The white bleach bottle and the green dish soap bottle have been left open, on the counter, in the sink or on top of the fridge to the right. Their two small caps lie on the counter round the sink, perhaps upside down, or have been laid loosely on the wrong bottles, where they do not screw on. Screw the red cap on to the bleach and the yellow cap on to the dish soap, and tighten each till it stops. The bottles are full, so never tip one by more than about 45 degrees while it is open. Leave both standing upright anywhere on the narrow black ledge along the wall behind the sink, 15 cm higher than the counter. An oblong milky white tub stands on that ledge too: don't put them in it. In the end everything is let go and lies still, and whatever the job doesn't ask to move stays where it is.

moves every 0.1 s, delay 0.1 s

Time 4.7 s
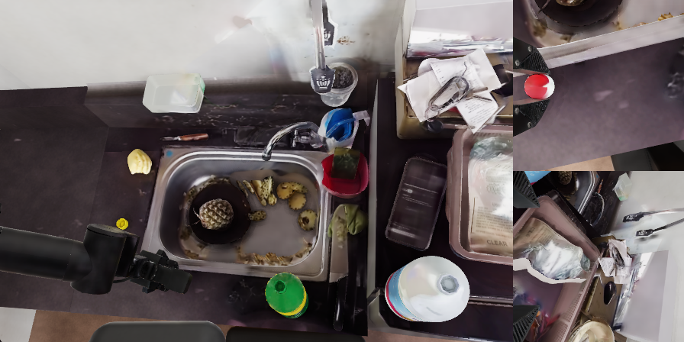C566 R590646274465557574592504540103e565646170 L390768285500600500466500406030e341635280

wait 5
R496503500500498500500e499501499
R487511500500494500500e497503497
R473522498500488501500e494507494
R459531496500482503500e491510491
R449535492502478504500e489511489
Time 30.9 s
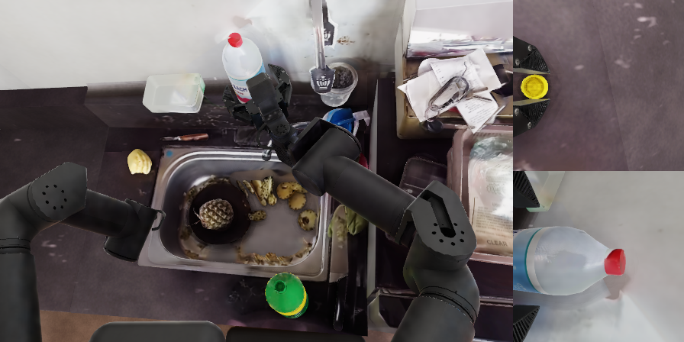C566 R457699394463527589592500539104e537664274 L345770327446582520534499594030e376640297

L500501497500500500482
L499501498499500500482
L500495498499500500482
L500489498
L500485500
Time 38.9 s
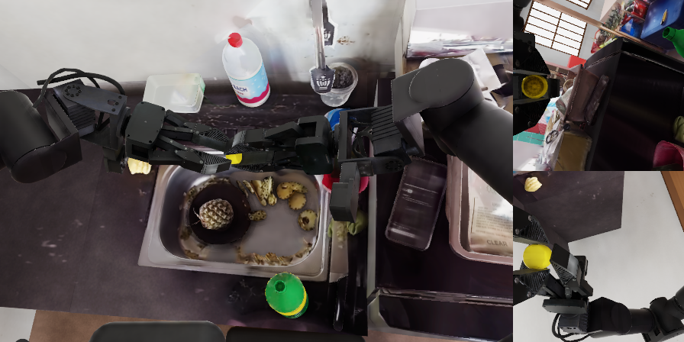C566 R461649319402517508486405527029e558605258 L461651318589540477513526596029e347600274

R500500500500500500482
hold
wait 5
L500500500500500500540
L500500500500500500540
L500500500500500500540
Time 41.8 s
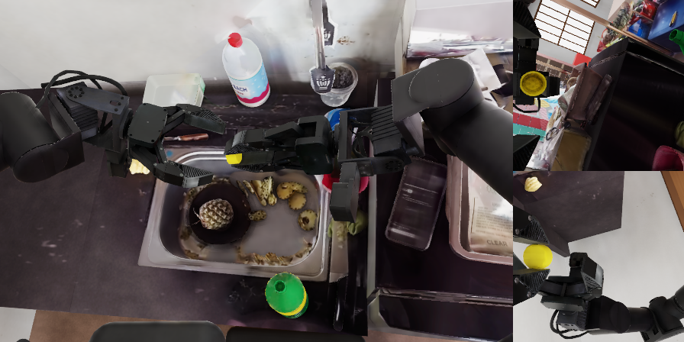C566 R461649319402517508486405527029e558605258 L462652319591537479509533594104e347601275

L504531504480490499500e502517511
L503538504476488500500e502520512
L502544501473487500500e502523512
L502549498470486501500e502526513
L501555494467486502500e503528512
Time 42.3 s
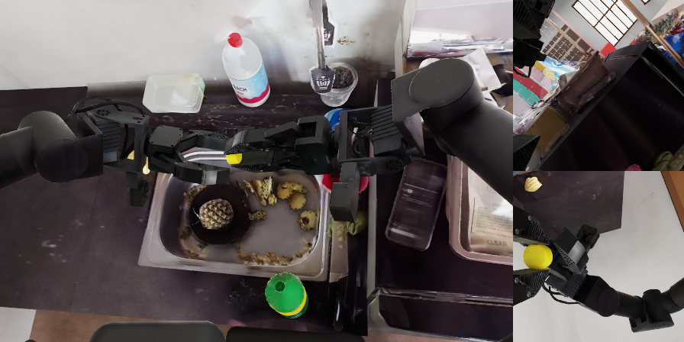C566 R461649319402517508486405527029e558605258 L464668321595528485491568573104e348610280

L501558489465487502500e503531512
L500561483464487503500e503533511
L499562478462487504500e502535508
L499562471461488504500e502537507
L499560466460489504500e502538505
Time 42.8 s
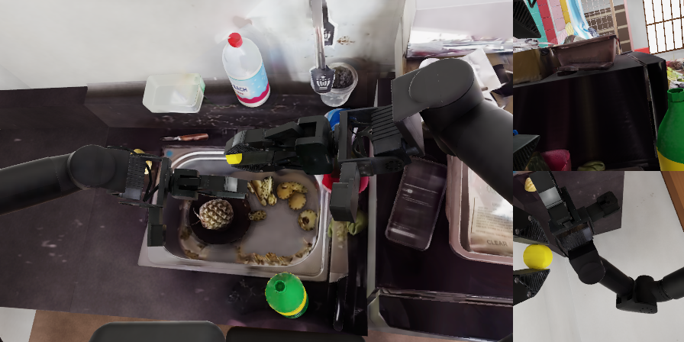C566 R461649319402517508486405527029e558605258 L465695315596526493475596514104e349625285

L499557460460490504500e503538503
L500552458460491503500e502538500
L500547455461492503500e502538498
L500542456462492502500e501537495
L500536456463493501500e501536494
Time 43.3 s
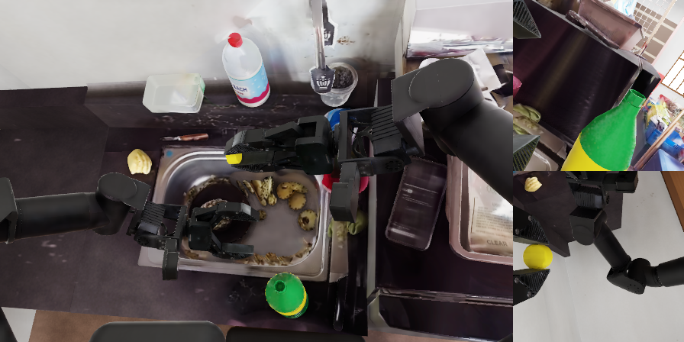C566 R461649319402517508486405527029e558605258 L465719297596527491473579444104e350643285

L500532458465493501500e501534492
L500527461468493500500e501531491
L500523464470494499500e501529490
L500520469473494499500e501527489
L499517473476494499500e500523489
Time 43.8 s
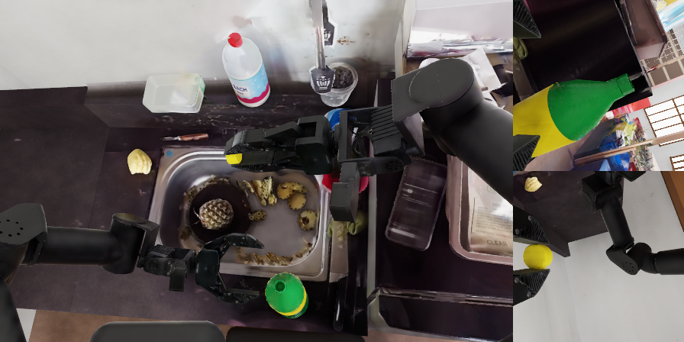C566 R461649319402517508486405527029e558605258 L465732280597522490482534408104e351658282

L499515476479495499500e500520490
L499513481482496500500e500517491
L499510485486497500500e500513492
L499506489490497499500e500510494
L499504492494498499500e501507496
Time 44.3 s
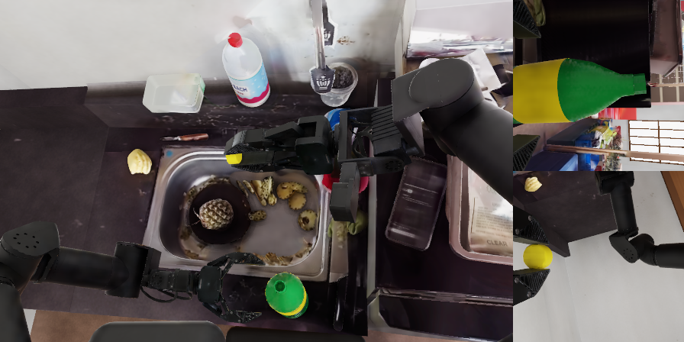C566 R461649319402517508486405527029e558605258 L464737271598518491490503401104e351666277

L499503496e500503498
L500501498
hold
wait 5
L516504500e511506504
L546509498e531517511
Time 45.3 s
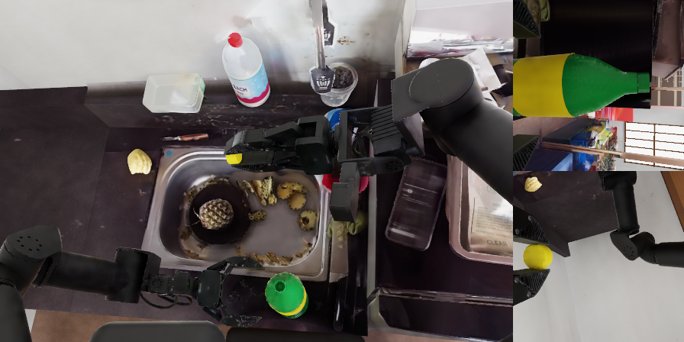C566 R461649319402517508486405527029e558605258 L465739270598518492492500400104e352668277

L556508493e537519511
L533501491e522511506
L508501496
L499502500
hold
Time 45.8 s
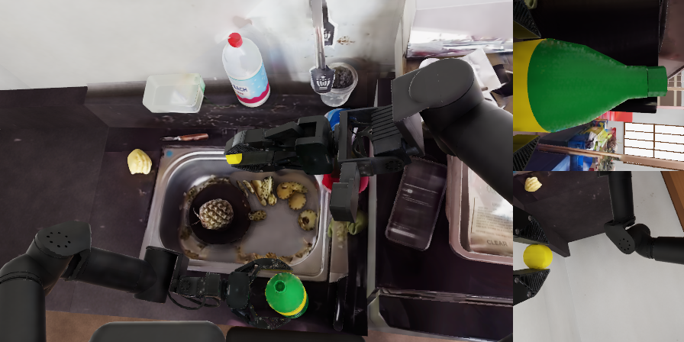C566 R461649319402517508486405527029e558605258 L480740268598517491491500400104e361674280

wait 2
L500501500500500500460
L500501500500500500460
L500500500500500500463
L500500500500500500479
L500500500500500500479
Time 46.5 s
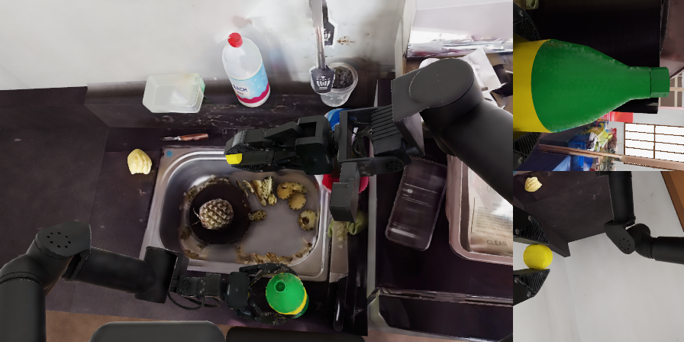C566 R461649319402517508486405527029e558605258 L480741268598517492492500400084e361673280

L500500500500500500479
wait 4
L500498502e500497502
L500494508501498501490e501490508
L499488516503496502490e502480514
L497481525505495503490e503469520
L494475532506494504490e504459523
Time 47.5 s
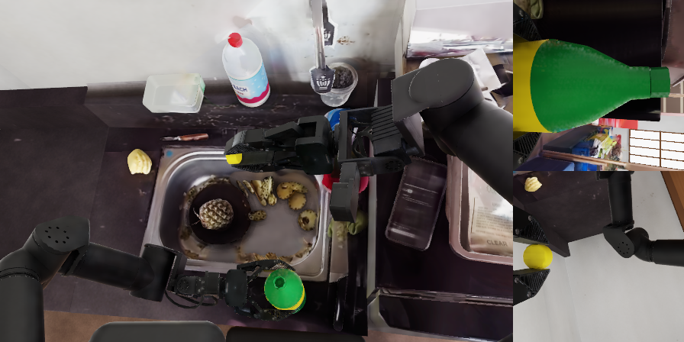C566 R461649319402517508486405527029e558605258 L479740272598521497496501400084e362668283

L488473538507492505490e505451524
L481472544508490507490e505444522
L473470548509488508490e504438518
L466469552510486509490e503435512
L460468553511484510490e503436506
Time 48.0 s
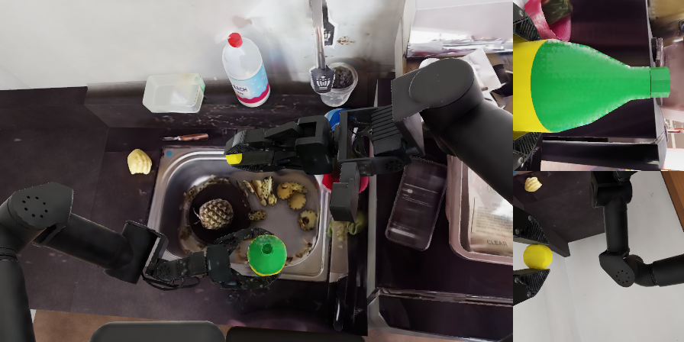C566 R461649319402517508486405527029e558605258 L468730294592533520516514402084e364644292

L458466552511484510490e502438500
L458466547511485509490e502444496
L461468541510486507490e501453493
L469474529508489505490e501465493
L482481518505494503490e501478495
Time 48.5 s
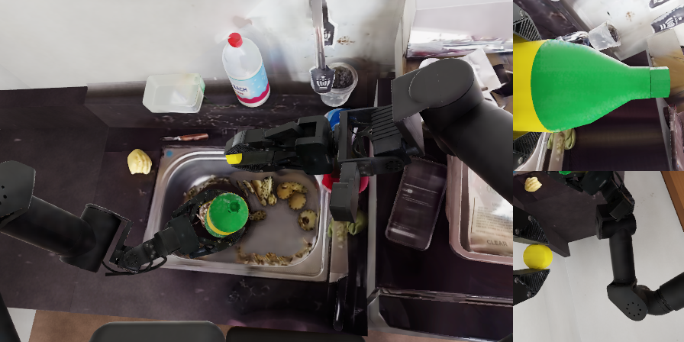C566 R461649319402517508486405527029e558605258 L447716317576541550538534414084e365619292

L495490507502498501490e501489497
L501494502
L501497500
L501497501
L501497502
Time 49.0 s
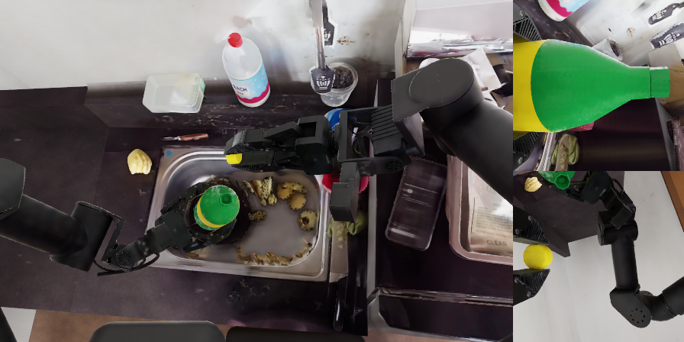C566 R461649319402517508486405527029e558605258 L444713320573541554541537417084e365614291

L502497501
L501497501
L501497501
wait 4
R494503497502498497490e496494501
R479510487509493487490e485479503
